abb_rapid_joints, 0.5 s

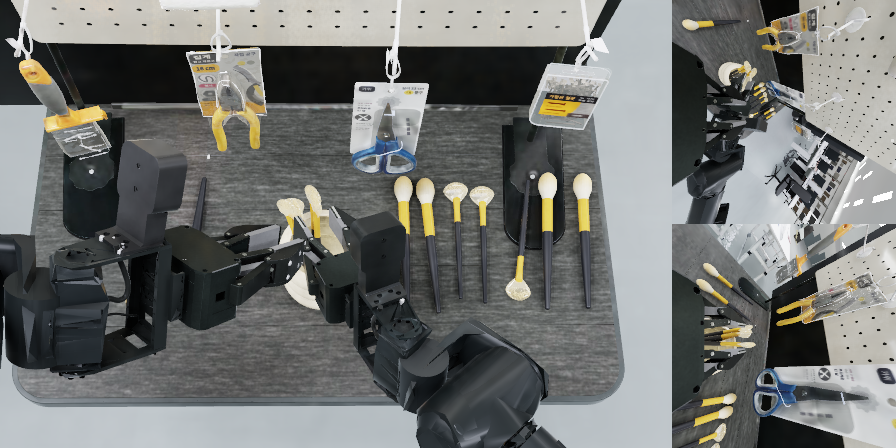R joints -22 -20 51 -89 -46 16 -23, 546 31 152, 81 45 -39, 41 -90 -18, 35. L joints -34 53 -36 -124 107 45 29, 442 60 346, 50 -67 -54, -56 -73 39, 26. Camera 132 -9 1143, 39 2 -92, 5 -100 0
T_ROB_R: MoveAbsJ [-21.7,-19.6,50.8,-88.9,-46.0,15.5,-22.8], vmax, fine, tool0;
T_ROB_R: g_MoveTo 34.8;
T_ROB_L: MoveAbsJ [-34.2,52.8,-35.8,-123.9,106.5,45.5,29.5], vmax, fine, tool0;
T_ROB_L: g_MoveTo 25.6;

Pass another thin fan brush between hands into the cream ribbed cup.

T_ROB_R: MoveAbsJ [-19.3,-26.1,48.6,-101.3,-50.6,21.5,-28.1], vmax, fine, tool0;
T_ROB_R: g_MoveTo 35.5;
T_ROB_L: g_MoveTo 25.8;
